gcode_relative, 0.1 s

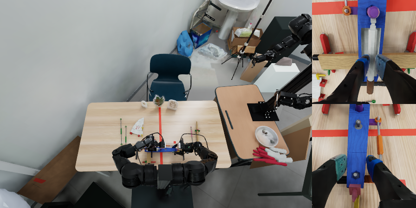R 217 -105 52, 4 87 -48, 100 -5 0, 26. L 225 45 82, 0 -11 -99, -100 5 -1, 9. Camera -97 46 1329, 49 -3 -87, -4 -100 1

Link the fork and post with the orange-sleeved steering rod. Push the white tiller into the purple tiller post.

T1 G91 G1 X0.0 Y0.0 Z0.0 A0.0 B0.0 C0.0 S0.0
T2 G91 G1 X-0.3 Y-3.0 Z0.2 A0.0 B0.0 C0.0 S0.0
